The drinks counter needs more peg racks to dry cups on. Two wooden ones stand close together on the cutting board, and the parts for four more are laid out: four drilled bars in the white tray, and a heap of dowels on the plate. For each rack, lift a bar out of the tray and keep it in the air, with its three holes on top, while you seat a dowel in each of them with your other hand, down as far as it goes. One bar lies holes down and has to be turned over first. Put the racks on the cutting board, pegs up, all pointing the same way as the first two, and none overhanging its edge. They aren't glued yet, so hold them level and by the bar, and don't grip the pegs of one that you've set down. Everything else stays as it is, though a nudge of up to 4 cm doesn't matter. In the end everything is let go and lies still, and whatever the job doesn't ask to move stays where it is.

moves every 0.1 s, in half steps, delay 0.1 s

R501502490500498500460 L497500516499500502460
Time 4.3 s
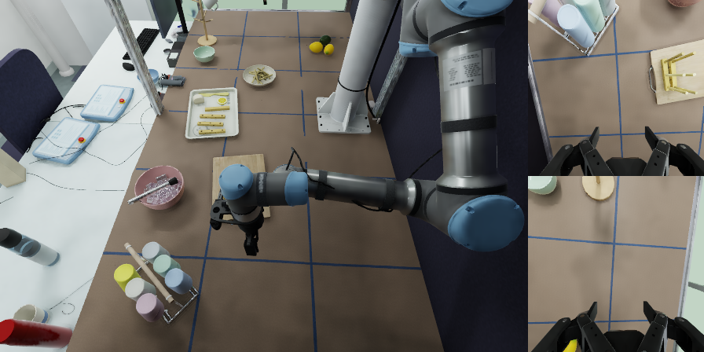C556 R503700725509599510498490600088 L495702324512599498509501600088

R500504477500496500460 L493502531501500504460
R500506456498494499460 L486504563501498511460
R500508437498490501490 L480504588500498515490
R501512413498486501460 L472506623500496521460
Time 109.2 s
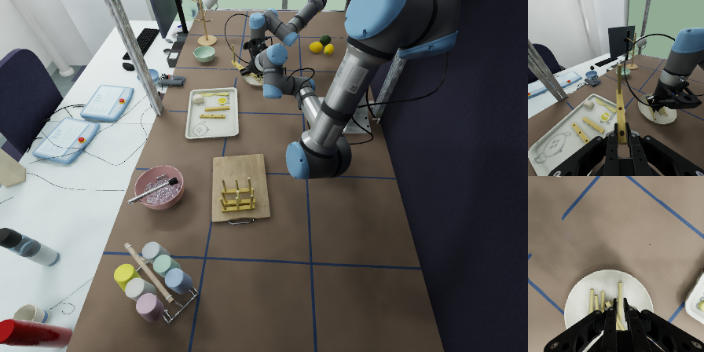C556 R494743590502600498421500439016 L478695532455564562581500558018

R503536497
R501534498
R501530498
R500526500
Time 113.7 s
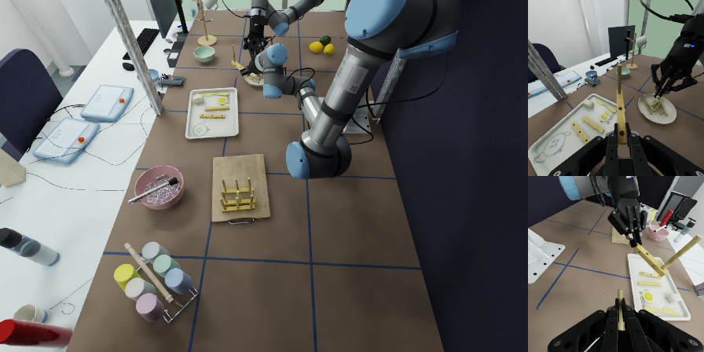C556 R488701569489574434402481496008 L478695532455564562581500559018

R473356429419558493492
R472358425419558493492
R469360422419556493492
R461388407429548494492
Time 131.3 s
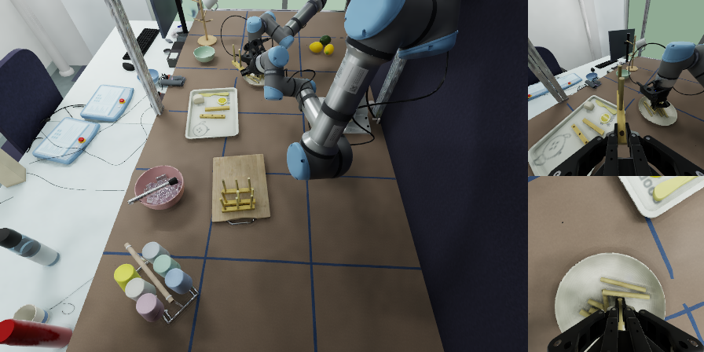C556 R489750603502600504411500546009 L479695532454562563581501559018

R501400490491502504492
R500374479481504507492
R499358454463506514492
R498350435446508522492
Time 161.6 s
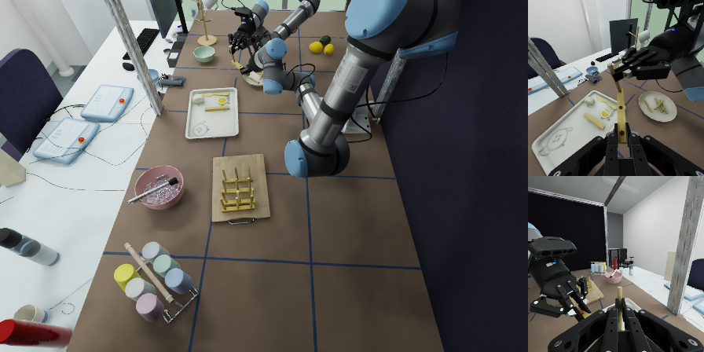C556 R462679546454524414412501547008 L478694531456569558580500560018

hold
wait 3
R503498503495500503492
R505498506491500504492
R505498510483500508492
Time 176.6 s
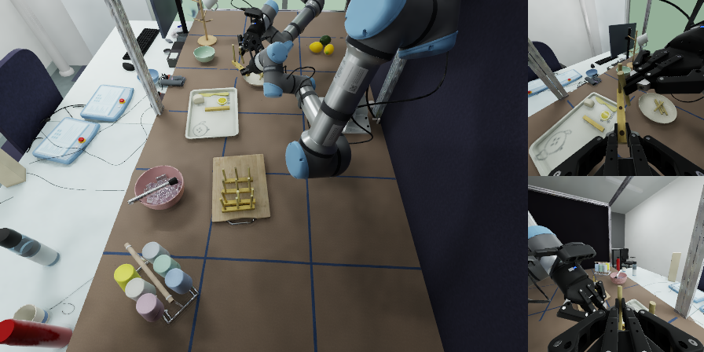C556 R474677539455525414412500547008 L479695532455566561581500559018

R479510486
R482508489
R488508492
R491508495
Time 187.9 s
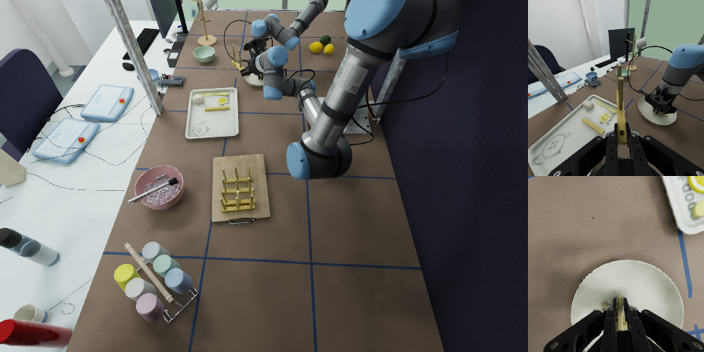C556 R495752597502600505403500526017 L478695532454563563581500559018

hold
hold
R500502500499500502484
R500500500499500502484
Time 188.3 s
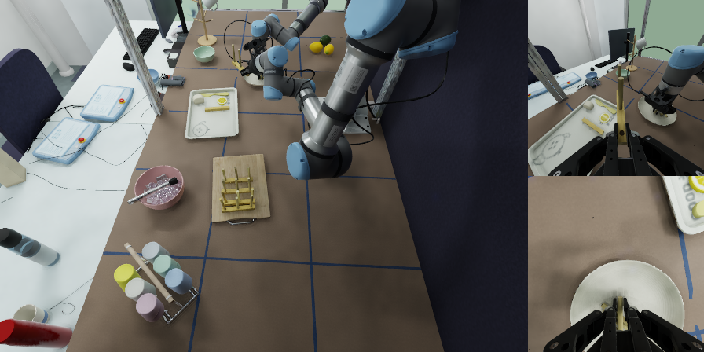C556 R495752597502600505403500526017 L478695532454563563581500559018

R500500500499500502484
hold
R500500500500500500492
R500500500500500500492
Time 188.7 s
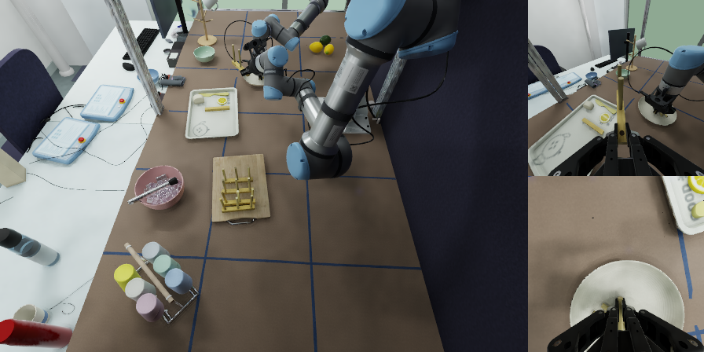C556 R495752597501600505403499526009 L478695532454563563581500559018

R500498500500500500492
hold
R500486500
R500476500
R500450500
R498428499
R496396491489502501492
R495372480480504505492
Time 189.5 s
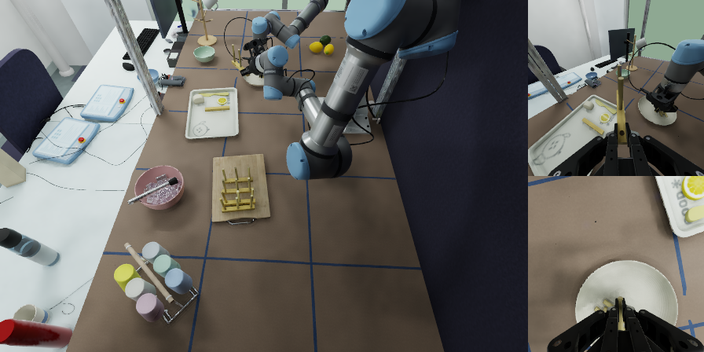C556 R496747597501600505403499526009 L478695532454563563581500559018

R492358458457510510492
R488350440441514516492
R487354425427516520492
R485358416419518522492
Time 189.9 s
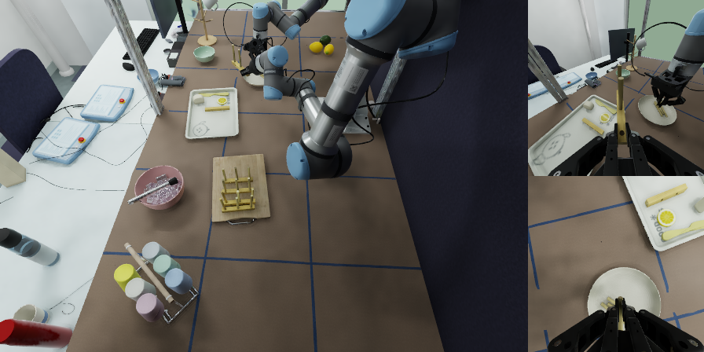C556 R495731592497599490404500529009 L478695532454563563581500559018

R485360414414518523492
R486362413412518522492
R486364413412518522492
R485366414412518522492
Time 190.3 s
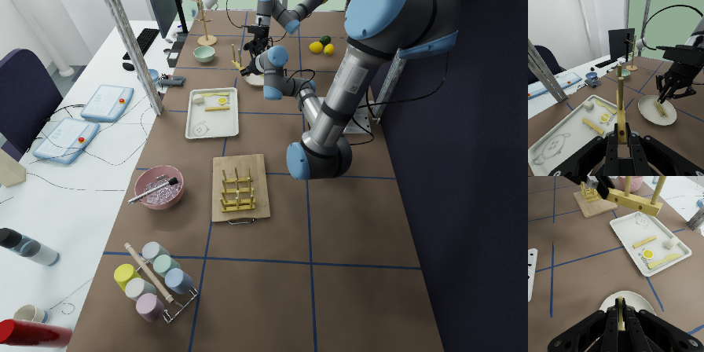C556 R493715581485589457407502536009 L478695532454563563581500559018

R487368415412518522492
R485366416412518522492
R487368415412518522492
R487368415410518522492
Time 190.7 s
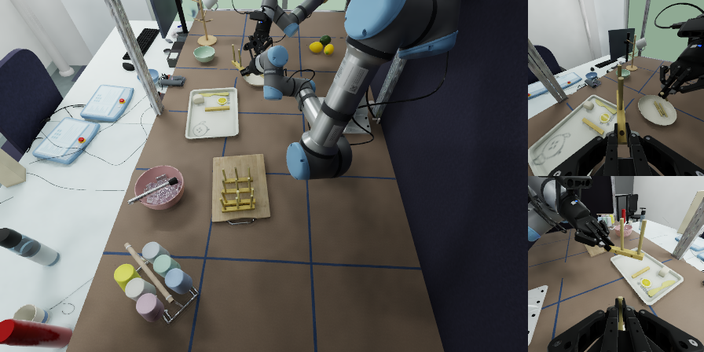C556 R490699570473566430409507542009 L478695532454563563581500559018

R487366415410518524492
R487366415410518524492
R484366412410520524492
R480366406410520522492
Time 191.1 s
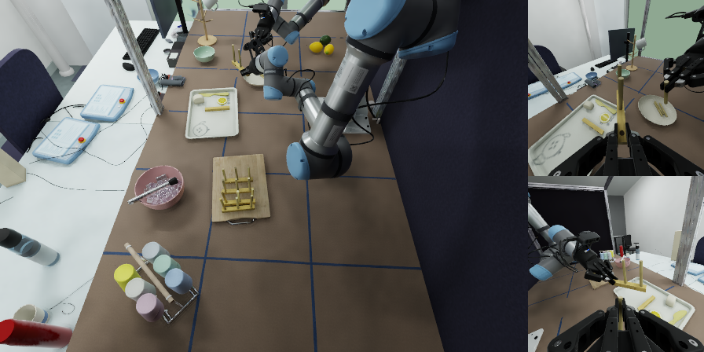C556 R489683560462534414412514545009 L478695532454563563581500559018

R470388397423516519492
R460410388437514515492
R456442393457508510492
R456468402476506505492
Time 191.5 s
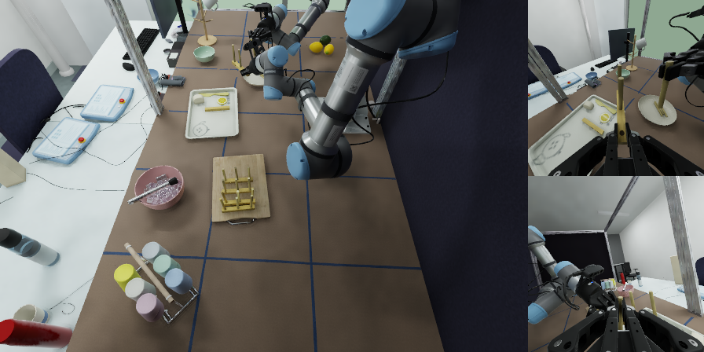C556 R485669548454501411413521545009 L478695532454563563581500559018

R464484425487502502492
R473494444494502500492
R481498465
R489500480
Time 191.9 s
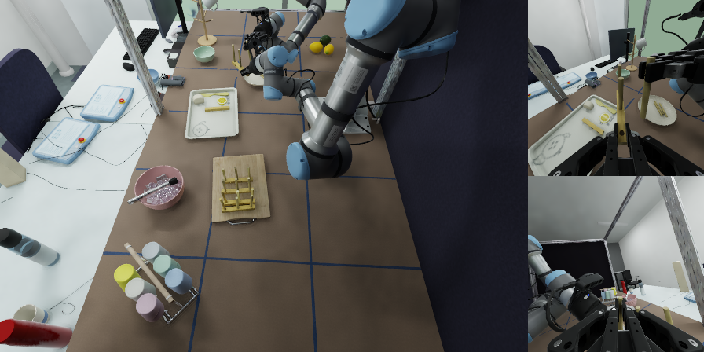C556 R481666538453493412414524545009 L478695532454563563581500559018

R493502488
R496502493
R497502495
hold
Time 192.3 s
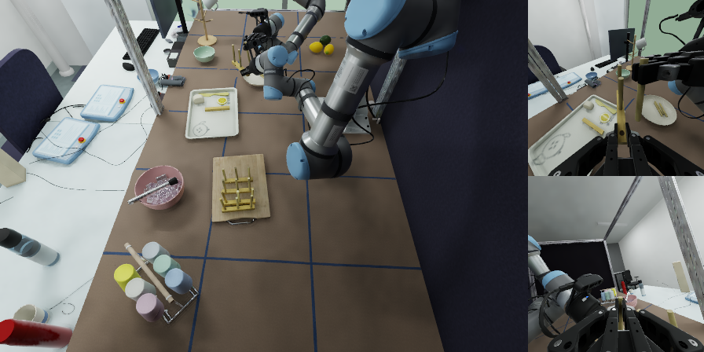C556 R480666536452493412414524545009 L478695532454563563581500559018

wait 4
R496500499
R491500495
R485502487502498499492
R476502483
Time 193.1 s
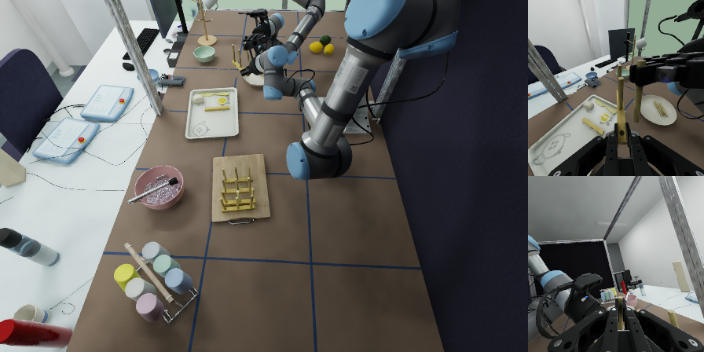C556 R479666535452493412414524545009 L478695532454563563581500559018

R471508477505498497492
R469514472
R478524475
R488532478
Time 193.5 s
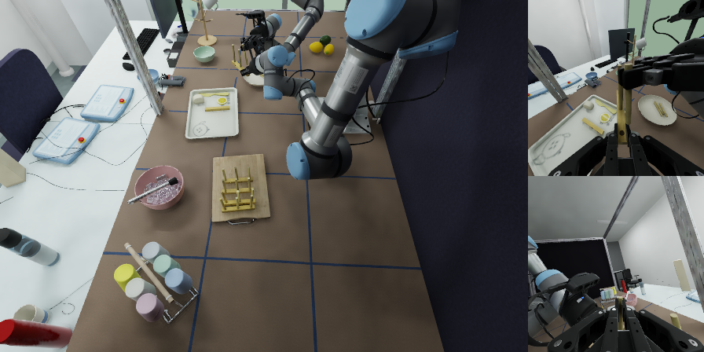C556 R477667533453495412414524545009 L478695532454563563581500559018

R497534482
R504534487
R507528490
R506522493
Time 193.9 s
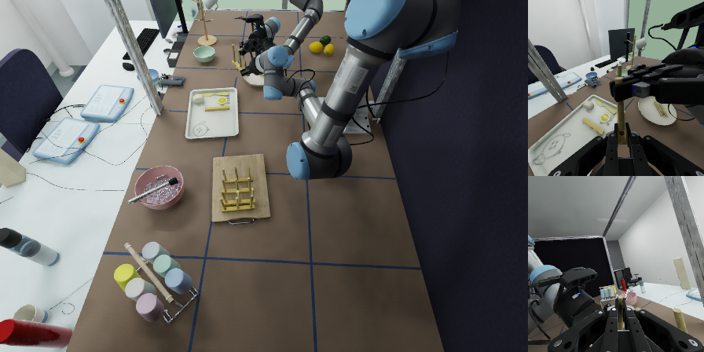C556 R476671530453496412414524545009 L478695532454563563581500559018

R506516495
R502512499
R500510500
R500508500
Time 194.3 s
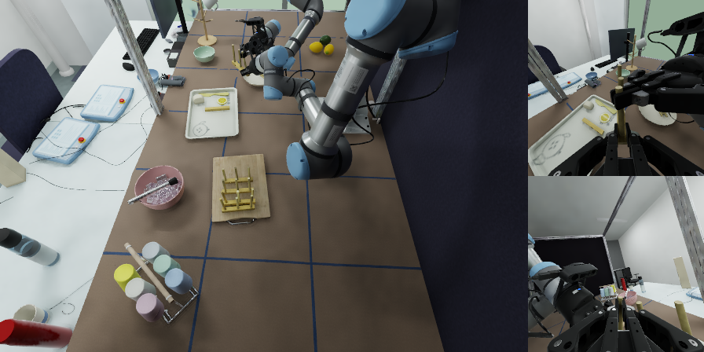C556 R476674530453496412414524545009 L478695532454563563581500559018

R499506502
R498504501
R497502503
R497502503
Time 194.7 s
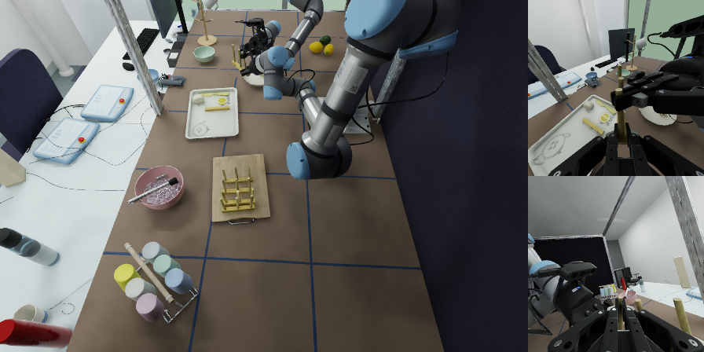C556 R476675530453496412414524545009 L478695532454563563581500559018

R497502503
R496502505
R494502505
R496502505
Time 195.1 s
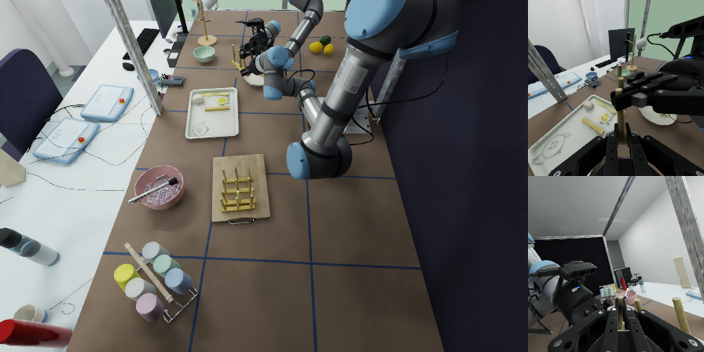C556 R476675530453495412414524545009 L478695532454563563581500559018

R497502503
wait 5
R501498498503500503492
R504498495507500506492
R509500492511500512492
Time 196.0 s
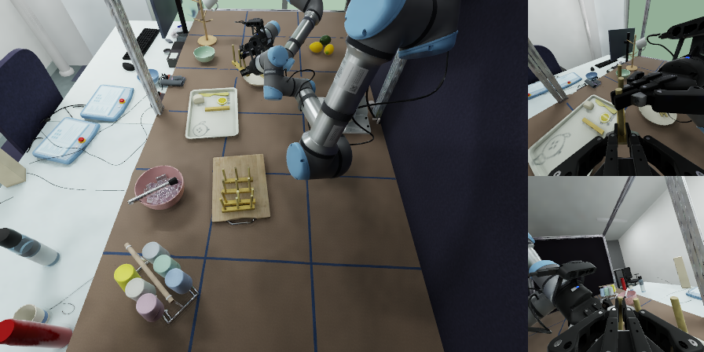C556 R476675530453496412414524545009 L478695532454563563581500559018

R512498489514500517492
R514500489517500520492
R516504488519500520492
R516506488519500520492
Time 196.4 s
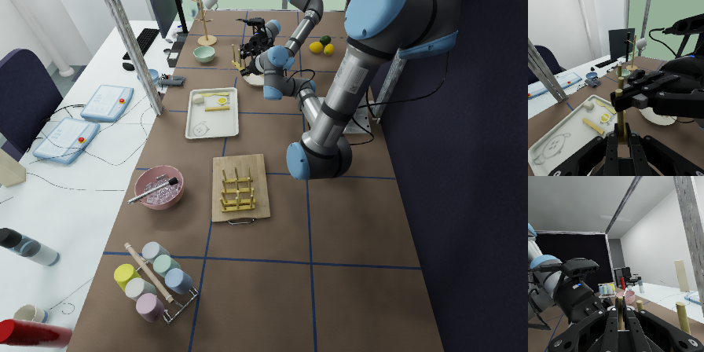C556 R476675529453497412413516546009 L478695532454563563581500559018

R516506488518500518492
R516508488516500517492
R514510489514500515492
R510510493509500511492
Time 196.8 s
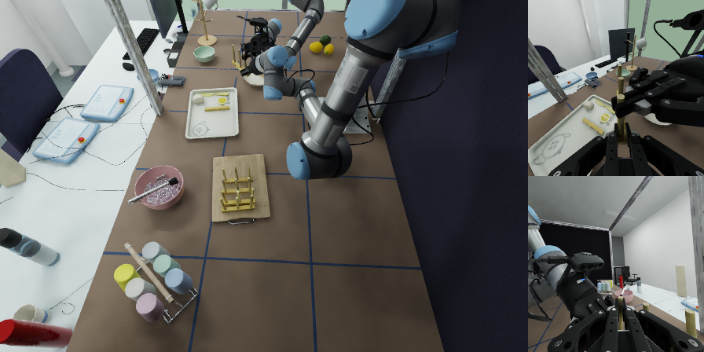C556 R478675528453500412412506547009 L478695532454563563581500559018

R508510494507500506492
R505508497
R505506497
R504504499
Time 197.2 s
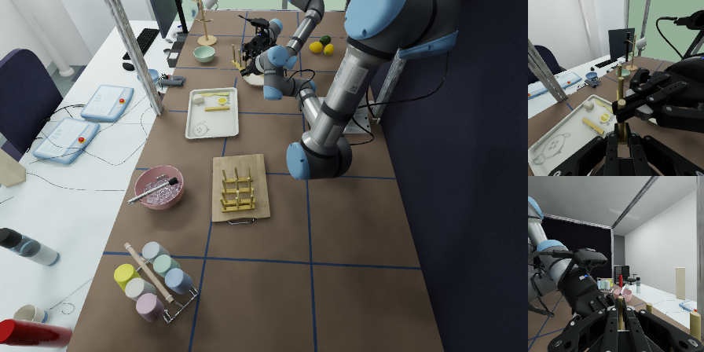C556 R479676527453501412412501547009 L478695532454563563581500559018

R504504499
R502504499
R502504499
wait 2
R502502501500500500514
R500502500500500500508
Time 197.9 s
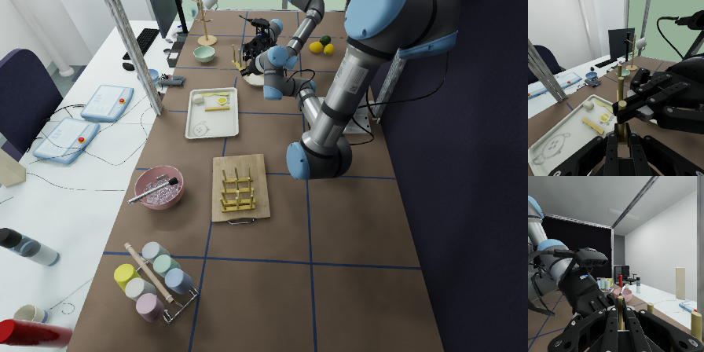C556 R479676527453501412412501547009 L478695532454563563581500559018

R500502500500500500508
R500502500500500500508
hold
hold
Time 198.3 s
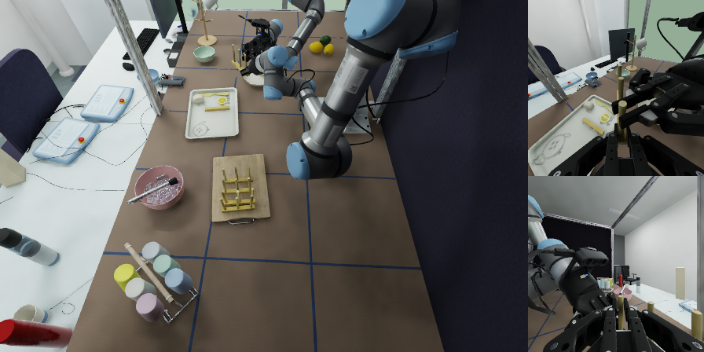C556 R479676527453501412412501547017 L478695532454562563581500559018

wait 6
R503500505
R505500510
R512500522
R518498532
R526498547
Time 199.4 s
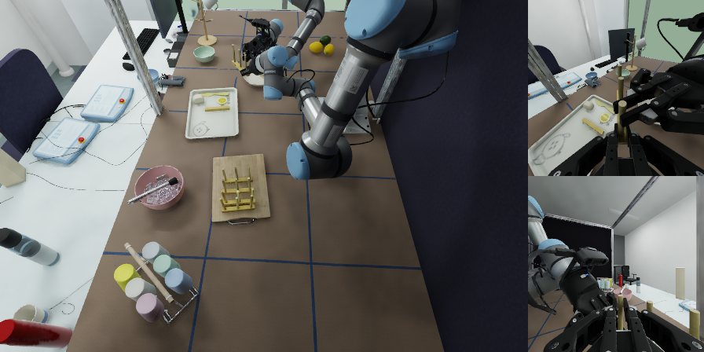C556 R479676528453501412412501547016 L478695532454563563581500559018

R533500558
R534508570504504495500 L502504494501498502490
R533516580507510490500 L501508490
R516532565514518479500 L502512478502494501490
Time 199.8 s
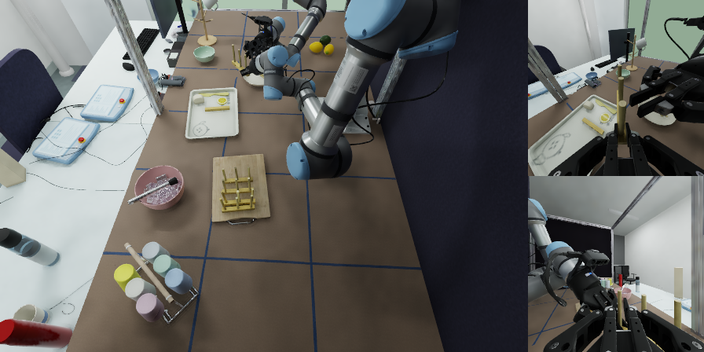C556 R483676535453502412412501547016 L478695531454562563581500559018

R498546549521526471500 L505516468500490500490
R481558530525532464500 L506526450500486500490
R469566514528536460500 L506538437500482500490
R461570505529538458500 L505548418500478500490
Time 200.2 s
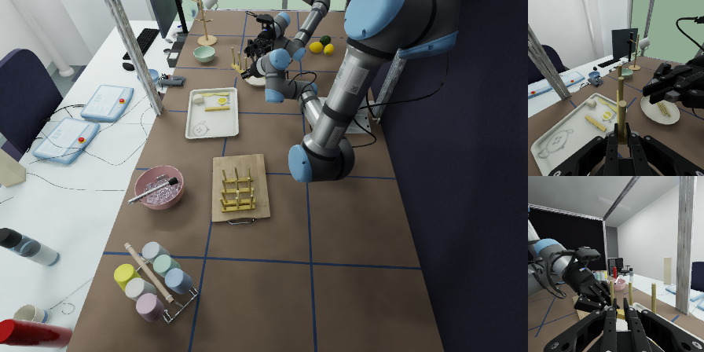C556 R483681541446514417417506556016 L478697528451562562579500562018

R458572500531538457500 L507554404500474500490
R456574500531540457500 L508556388500470500490
R457574498531540457500 L508558373500466500490
R456576493529540457500 L509558355502460501490
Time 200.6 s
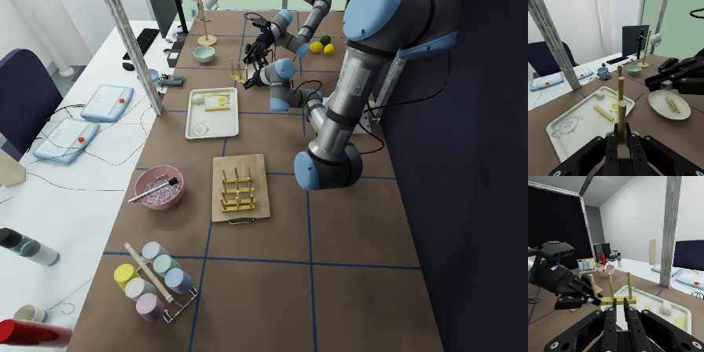C556 R478690541437534430429512569016 L479703517445562556572500570018

R455578491529540457500 L509558340502456501490
R451584488530540455500 L509558328502454501490
R450590485530540455500 L509556321502452501490
R447594482532540455500 L508556317500450500490
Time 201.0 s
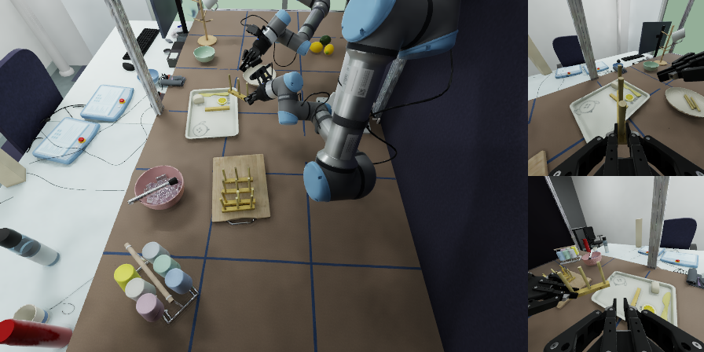C556 R472700539435554446444514582016 L480710498436562546558500581018

R445598480532540455500 L507558312500448500490
R445600480531540457500 L505558312500448500490
R446600478531540457500 L505558312500448500490
R449594481528538460500 L504558316499450502490
